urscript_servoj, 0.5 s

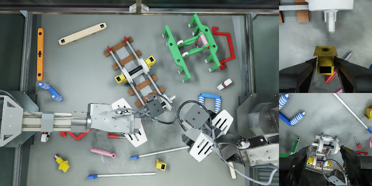R joints 17 -20 38 -24 59 70, -20 -169 153, 25 32 -91, -76 65 2, 67. L joints -1 22 2 0 66 -33, -12 35 61, 0 1 -100, -86 -51 -1, 24. Camera -4 0 845, 13 -1 -99, 1 -100 1
servoj([0.2958, -0.3408, 0.6662, -0.4190, 1.0250, 1.2133]) # right
rq_move(0) # right
servoj([-0.0107, 0.3875, 0.0359, -0.0081, 1.1542, -0.5673]) # left
rq_move(164) # left

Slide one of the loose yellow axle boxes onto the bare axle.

servoj([-0.0043, 0.4371, -0.0499, -0.0083, 1.1868, -0.5878]) # left
rq_move(255) # left
